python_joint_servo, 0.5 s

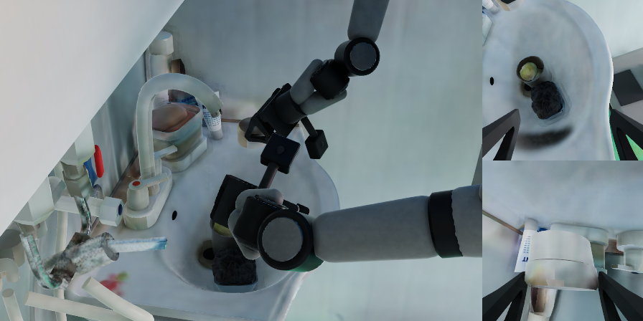R joints -105 17 -123 -106 -29 34 -54, 444 -101 239, 63 -37 -68, 35 92 -17, 61. L joints -36 79 -43 -101 34 -29 -72, 388 214 277, -8 -79 -60, -95 24 -19, 79. Camera 312 909 830, 14 -82 -55, -99 -16 0
right.servo_j([-1.829, 0.293, -2.149, -1.852, -0.502, 0.590, -0.948])
right.gripper.move(0.061)
left.servo_j([-0.623, 1.376, -0.757, -1.771, 0.585, -0.513, -1.254])
left.gripper.move(0.079)

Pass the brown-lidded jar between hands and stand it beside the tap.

right.servo_j([-2.019, 0.296, -2.165, -2.010, -0.878, 0.327, -0.676])
right.gripper.move(0.049)
left.servo_j([-0.536, 1.383, -0.727, -1.667, 0.788, -0.753, -1.437])
